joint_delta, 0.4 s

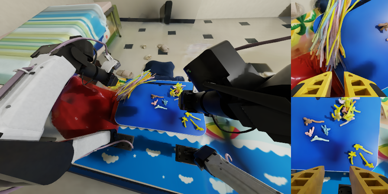R joints 41 67 79 -82 14 34, 198 -112 258, 41 4 -91, 7 -100 -1, 32. L joints 14 78 75 -67 16 36, 297 256 211, 38 -18 -91, -43 -90 0, 15. Camera 48 7 562, 43 15 -89, 17 -98 -8

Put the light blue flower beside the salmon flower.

R503512510499513507501 L500500500500500500501
